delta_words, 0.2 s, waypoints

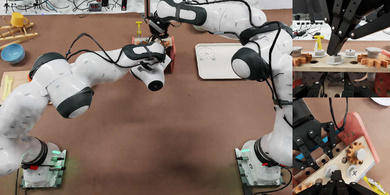R 22 877 793, -38 92 -6, -78 -28 56, 0. L 23 931 769, 0 39 92, 100 1 0, 32. Camera 1049, -2 90 44, 100 2 0

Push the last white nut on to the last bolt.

R right 4 down 25 near 16 tipnear 2 ccw 1 tipright 1 open 1 L down 1 tipaway 0 close 32
